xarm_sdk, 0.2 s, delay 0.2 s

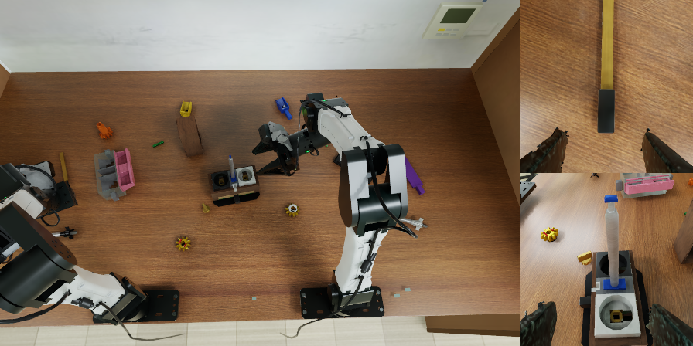R 329 -52 154, -18 87 -45, 98 16 -7, 61. L 279 483 52, 46 19 -87, 38 -92 0, 51. Camera -46 -36 878, 43 -2 -90, -2 -100 2
right.set_servo_cartesian([328.6, -52.4, 154.4, -171.6, -62.7, 92.0])
right.set_gripper_position(548)
left.set_servo_cartesian([279.3, 483.5, 51.6, -179.8, -29.9, 22.2])
left.set_gripper_position(461)

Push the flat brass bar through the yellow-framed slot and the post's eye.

right.set_servo_cartesian([331.7, -102.7, 128.4, -180.3, -57.9, 101.7])
right.set_gripper_position(712)
left.set_servo_cartesian([279.2, 483.7, 51.8, -179.7, -29.8, 22.2])
left.set_gripper_position(457)
